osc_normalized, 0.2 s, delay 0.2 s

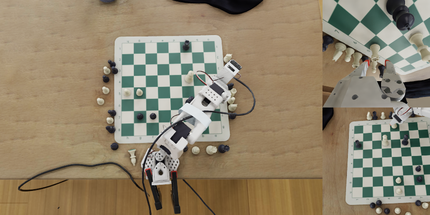R 191 -182 52, 30 -29 -91, 73 68 2, 29. Camera 1 0 715, 20 -2 -98, -7 -100 1

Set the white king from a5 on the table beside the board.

[0.004, -0.007, -0.001, 0.000, 0.000, 0.000, 0.48]
